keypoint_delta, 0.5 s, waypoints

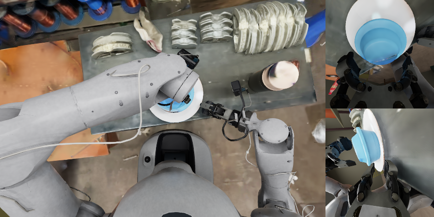R 111 673 18, -81 45 37, 42 89 -18, 27. L -8 616 71, 0 100 0, 82 0 -57, 121. Camera 836, -8 100 1, 100 8 0

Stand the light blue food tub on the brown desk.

R500502500502504499498496501 L501526499499499499499499500
